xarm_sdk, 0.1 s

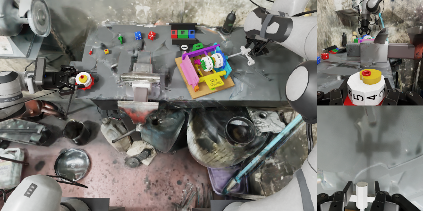R 716 -416 78, 10 5 -99, -92 -37 -12, 42. L 558 332 62, 11 -99 -10, -99 -11 0, 63. Camera 72 -2 922, 39 0 -92, 2 -100 1
right.set_servo_cartesian([715.9, -415.9, 77.9, -173.2, 0.6, -68.0])
right.set_gripper_position(404)
left.set_servo_cartesian([557.8, 332.0, 61.5, -177.5, -84.3, -86.2])
left.set_gripper_position(604)

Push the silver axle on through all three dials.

right.set_servo_cartesian([715.9, -415.9, 78.0, -173.2, 0.6, -68.0])
right.set_gripper_position(367)
left.set_servo_cartesian([557.8, 332.0, 61.6, -177.3, -84.3, -86.5])
left.set_gripper_position(215)
